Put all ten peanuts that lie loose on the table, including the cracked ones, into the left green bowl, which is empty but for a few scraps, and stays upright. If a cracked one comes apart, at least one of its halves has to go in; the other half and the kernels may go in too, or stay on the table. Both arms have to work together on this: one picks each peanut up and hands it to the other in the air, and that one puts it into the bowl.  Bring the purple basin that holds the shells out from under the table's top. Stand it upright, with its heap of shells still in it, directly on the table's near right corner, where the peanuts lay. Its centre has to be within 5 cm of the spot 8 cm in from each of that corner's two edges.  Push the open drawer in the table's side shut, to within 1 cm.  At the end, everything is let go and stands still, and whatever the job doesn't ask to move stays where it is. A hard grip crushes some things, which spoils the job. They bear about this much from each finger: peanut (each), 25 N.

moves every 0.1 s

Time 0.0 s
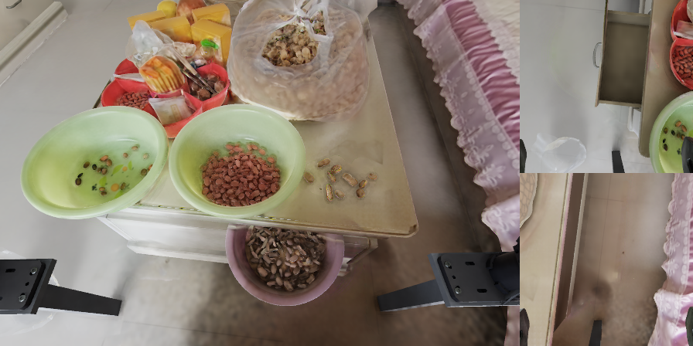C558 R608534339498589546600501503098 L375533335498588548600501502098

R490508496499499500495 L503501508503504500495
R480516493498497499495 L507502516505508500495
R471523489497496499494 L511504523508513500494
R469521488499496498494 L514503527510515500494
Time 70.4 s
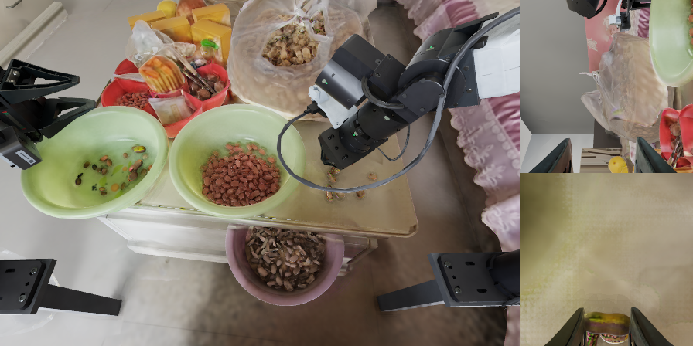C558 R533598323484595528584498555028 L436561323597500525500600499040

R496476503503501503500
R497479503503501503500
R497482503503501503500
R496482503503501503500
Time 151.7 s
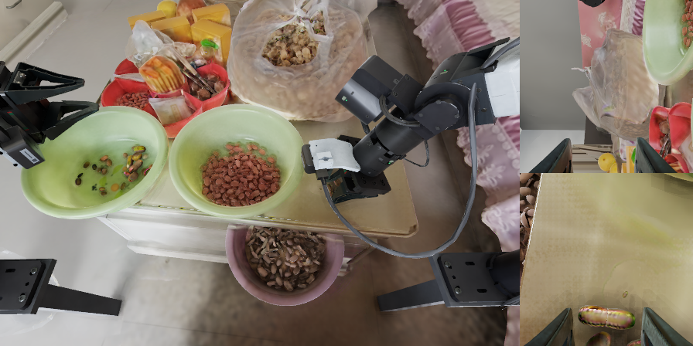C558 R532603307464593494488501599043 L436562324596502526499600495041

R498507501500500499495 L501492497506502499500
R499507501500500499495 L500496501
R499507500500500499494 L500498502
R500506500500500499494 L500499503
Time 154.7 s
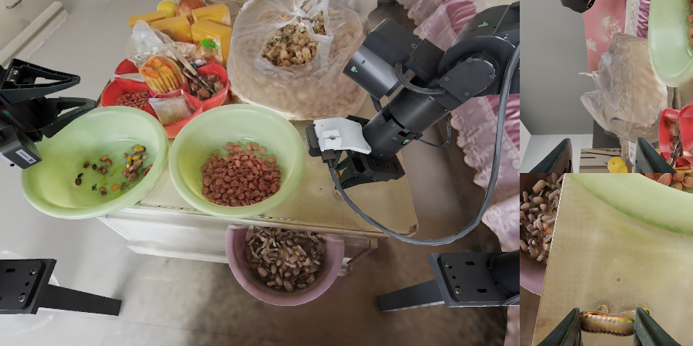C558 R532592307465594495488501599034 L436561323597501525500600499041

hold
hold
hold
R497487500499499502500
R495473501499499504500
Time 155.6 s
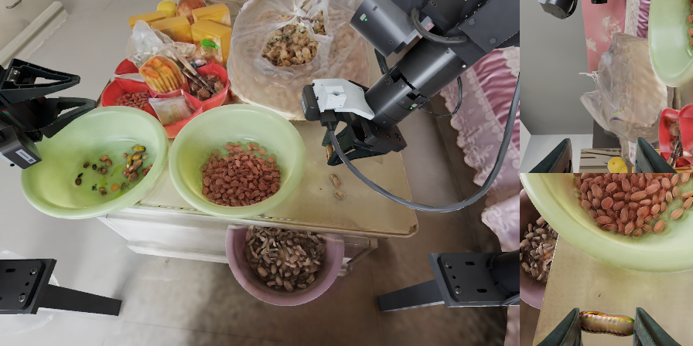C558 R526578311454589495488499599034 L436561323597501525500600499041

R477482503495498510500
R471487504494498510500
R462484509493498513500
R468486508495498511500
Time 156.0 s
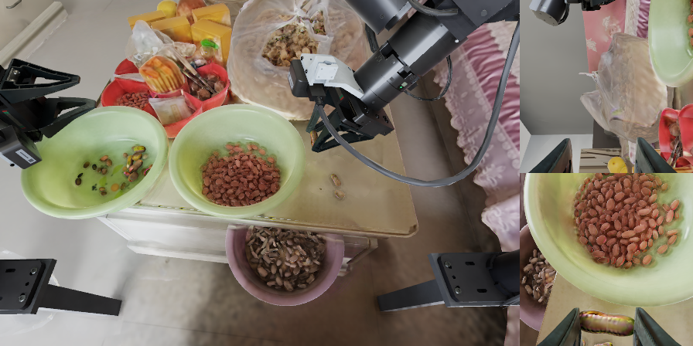C558 R518572313446584491485501599034 L436561323597501525500600499041

R465486509495498513500
R461487509495499514500
R454487513495499516500
R462490510496499514500
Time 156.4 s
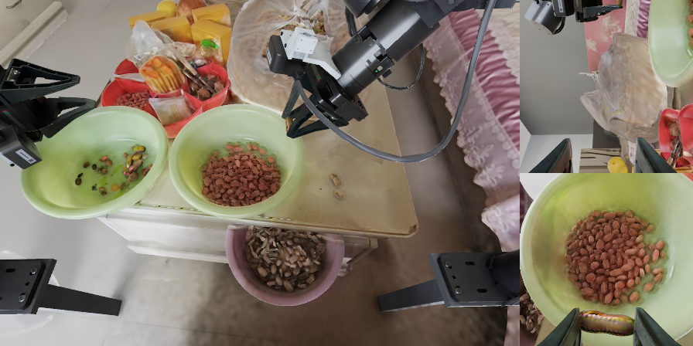C558 R510569316438578489484502599034 L436561323597501525500600499041

R460489509496499515500
R456488509496498516500
R448487512495498518500
R457490509496498515500
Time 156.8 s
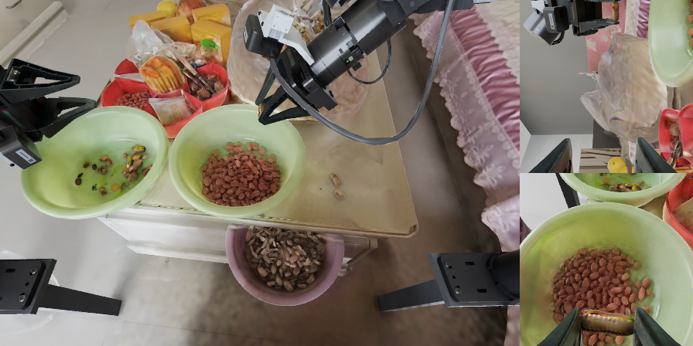C558 R498566321428568486484503599034 L436561323597501525500600499041

R457490506496497516500
R454489506496497518500
R447487508496497520500
R444489508496497521500
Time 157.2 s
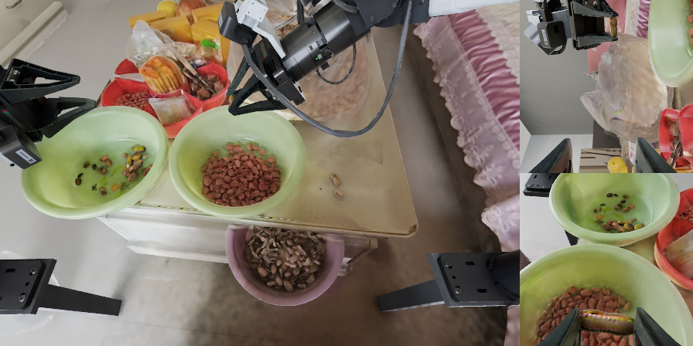C558 R486565324419556483482504598034 L436561323597501525500600499041

R443488507496497522500
R446487506496497522500
R446486505496496524500
R445485504496496525500
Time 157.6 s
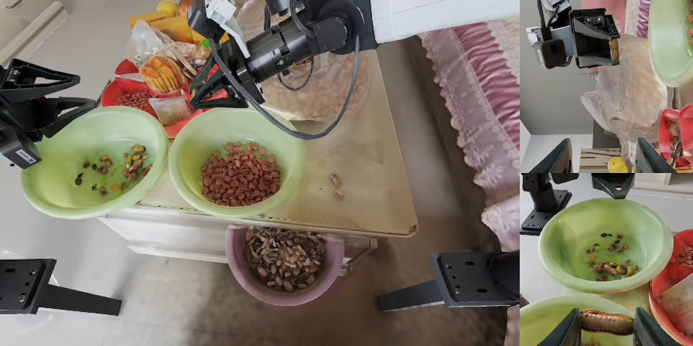C558 R472564327410540480481505598034 L436561323597501525500600499041

R451486502497496523500
R451486499497497523500
R451485497497497525500
R457485497497497523500
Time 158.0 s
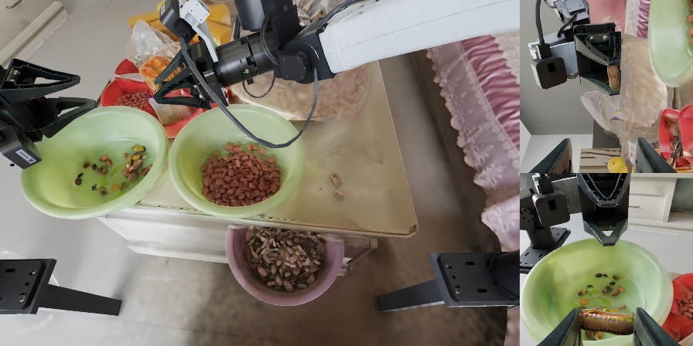C558 R460563328405524478478504598034 L436561323597501525500600499041

R459489494497497520500
R464489492498498517500
R466488492499498515500
R475491492499499511500
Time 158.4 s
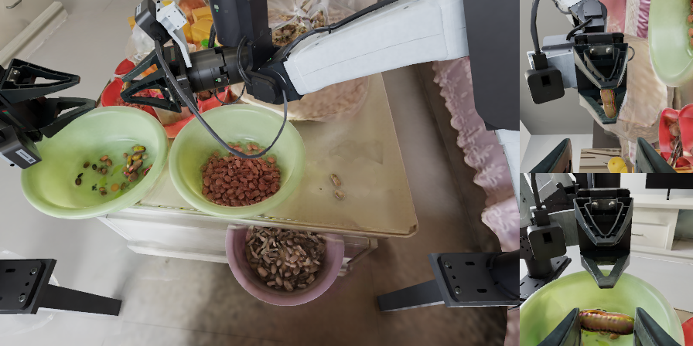C558 R447561327404507474475502597034 L436561323597501525500600499041

R480496494499500507500 L505500501
R482500497499501504500 L510500503
R485503498499501503500 L508500503
R489507498 L509501505
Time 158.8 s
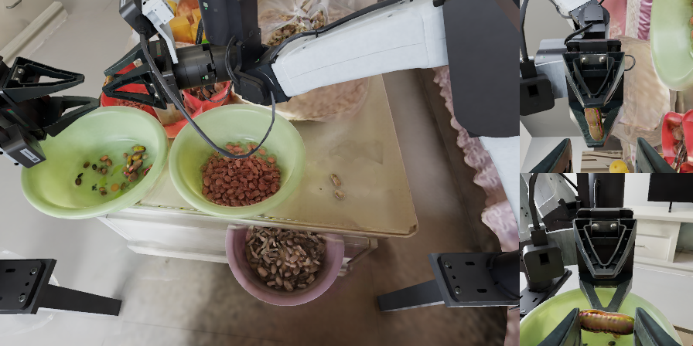C558 R444558326404503473473501596034 L438560324597500524500600500041

R493511498 L508502505
R493511499 L510503505
R493511499 L509502505
R493511499 L509502506
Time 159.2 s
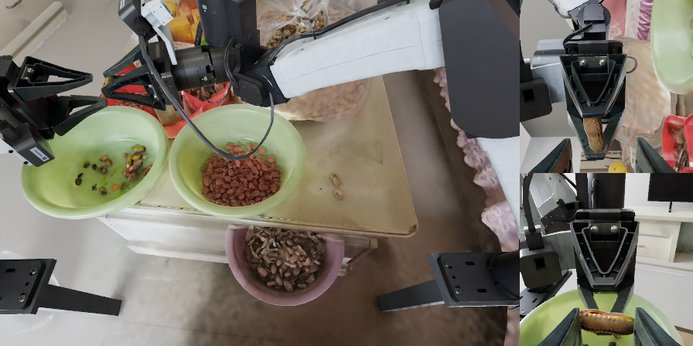C558 R443559326404503473473502596034 L441560324597501524500600499041

R494509498 L509502506
R496503499 L508502505
R499497500 L505502504
R500495501 L502502503
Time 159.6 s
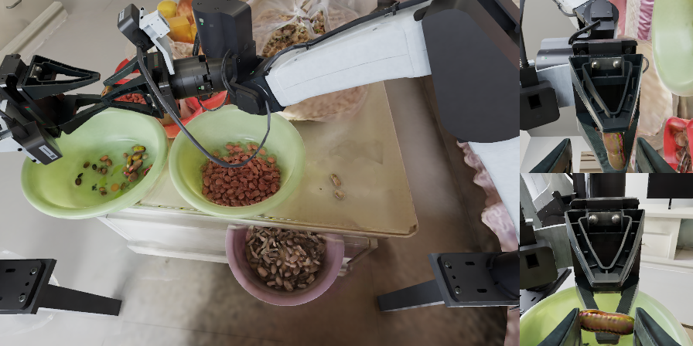C558 R442561325403503474474503597034 L443560325597501524500600499041

R501496501 L501502503
R501498501 L501502502
L501502502
L501501501
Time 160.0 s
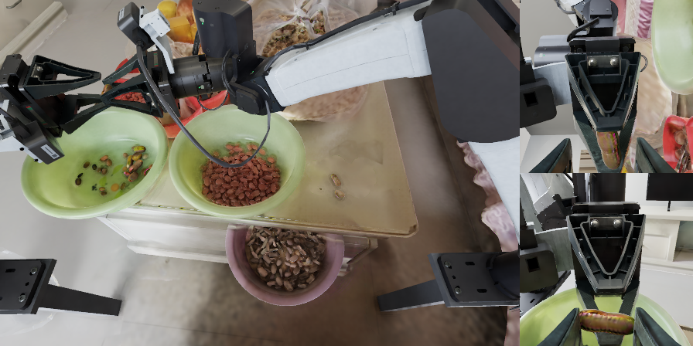C558 R442561325403502474474502597034 L443561325597501525499600499041

hold
hold
hold
L501501500500500500495
L501502499500500500495
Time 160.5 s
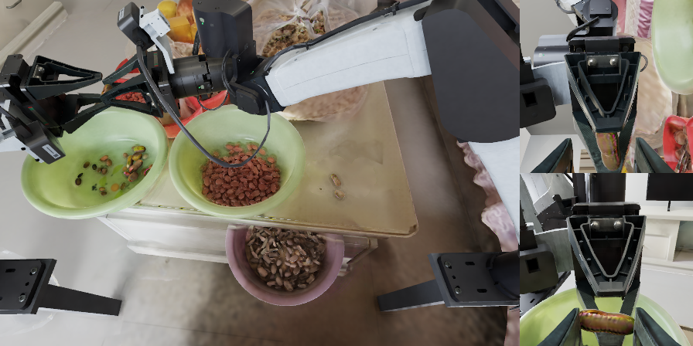C558 R442561325403502474474502597034 L443561326597501525499600499038

L501502499500500500494
L500502499
L500502499499500500494
L499502498499500500494
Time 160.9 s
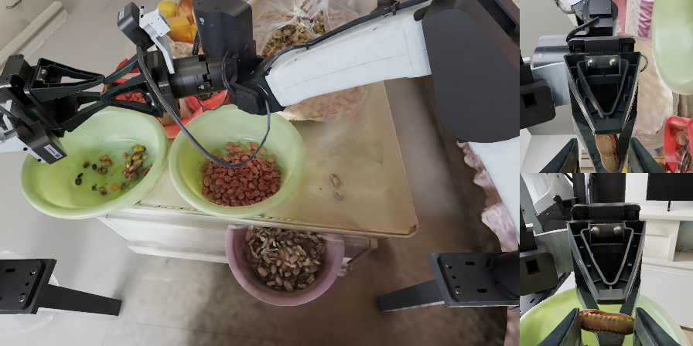C558 R442561325403502474474502597034 L443561326597501525500600499031

L499502498499500500494
L499502498499500500494
L499502498499500500494
L499502498499500500494
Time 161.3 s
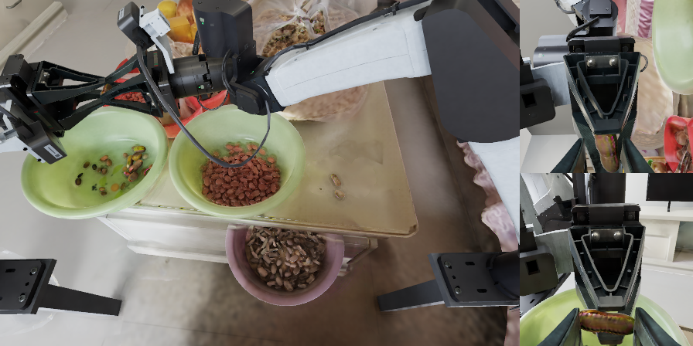C558 R442561325403502474474502597034 L443561326597501525500600500023

L499502498499500500494
L500502498499500500494
L500501499499500500494
L500500499500500500494
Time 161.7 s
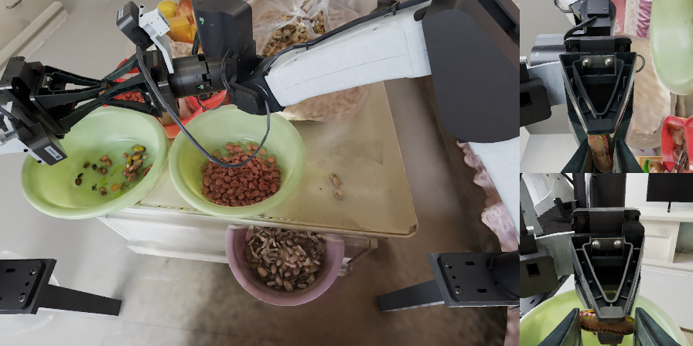C558 R442561325403502474474502597034 L443562325597501526499600498015

hold
hold
hold
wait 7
R500500500500500500514
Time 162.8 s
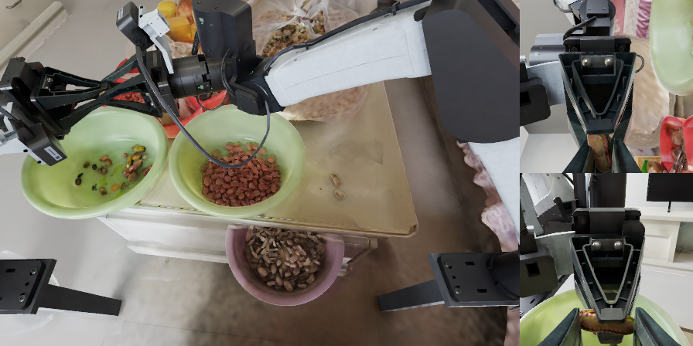C558 R442561325403502474474502597036 L443562325597501526499600498014

R500500499500500500514
R500499499500500500509
R500496500 L500502501
R500495500 L500503501
